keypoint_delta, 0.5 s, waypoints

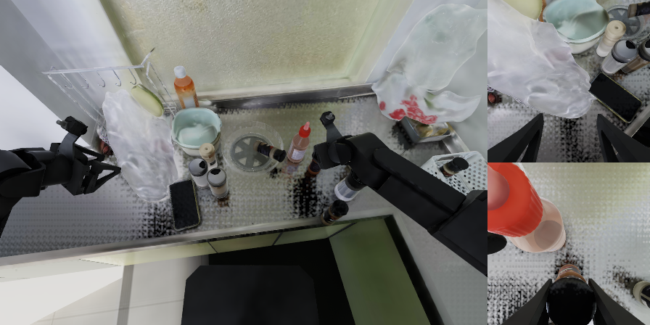R 227 549 336, -15 88 44, 94 -1 33, 38. L -316 437 242, 37 77 53, 82 0 -57, 55. Base. Camera 639, 0 87 49, 100 0 0

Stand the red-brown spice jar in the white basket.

R496457501528495518457496493 L500500500504500498496500503 B500500500
